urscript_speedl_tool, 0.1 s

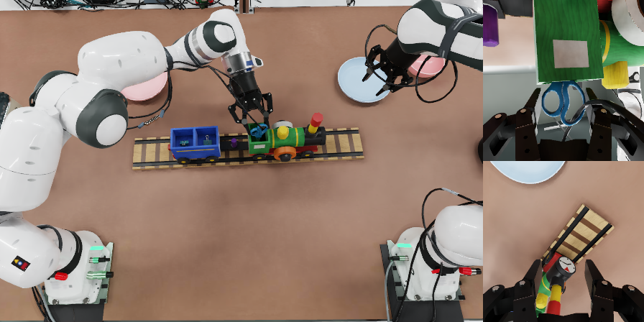R 373 792 541, -22 97 -8, 59 7 -80, 53. L 43 885 448, 31 48 -82, 95 -7 31, 56. Camera 1035, -1 93 36, 100 1 0

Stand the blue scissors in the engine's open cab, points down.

speedl(in_tool([0.000, 0.000, 0.000, 0.00, 0.00, 0.00]), a=5) # right
rq_move(99) # right
speedl(in_tool([0.000, 0.000, 0.000, 0.00, 0.00, 0.00]), a=5) # left
rq_move(190) # left
